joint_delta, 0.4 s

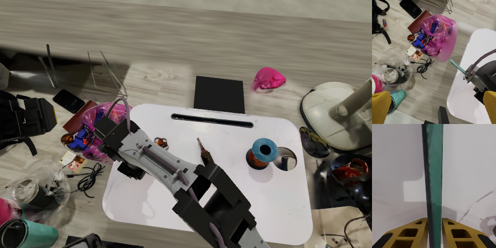R joints 58 141 118 -68 0 -9, 251 170 12, -1 0 -100, 92 -39 0, 12. L joints 32 76 97 -84 7 11, 239 356 312, 44 15 -89, 33 -94 1, 94. Camera 90 15 696, 43 5 -90, 12 -99 0

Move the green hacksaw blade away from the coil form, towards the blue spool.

R482469587378499475488
